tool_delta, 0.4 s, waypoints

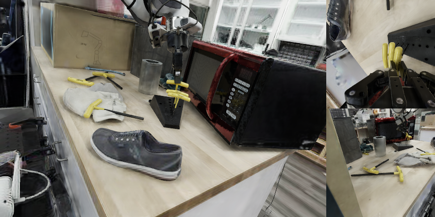R 81 158 669, 14 86 -49, 12 47 87, 14. Camera 305, 7 38 92, 98 -18 0

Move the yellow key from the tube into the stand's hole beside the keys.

R500505509500500500486
